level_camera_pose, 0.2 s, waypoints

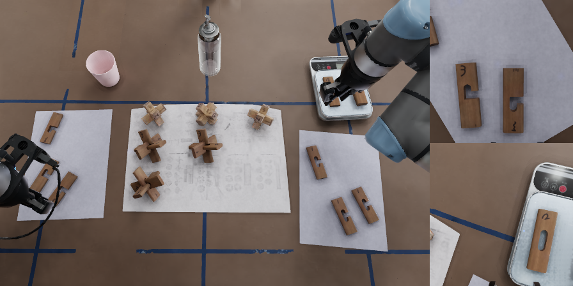R 300 701 375, -6 100 5, 95 4 30, 42. L -401 745 131, 0 100 -1, 87 0 -48, 46. Camera 809, 1 94 34, 100 -1 0
R575675344494600505595504530042 L400686283500600499587500452046

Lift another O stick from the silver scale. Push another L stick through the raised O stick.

R583678347500600500599500512042 L400686283500600499588500452046
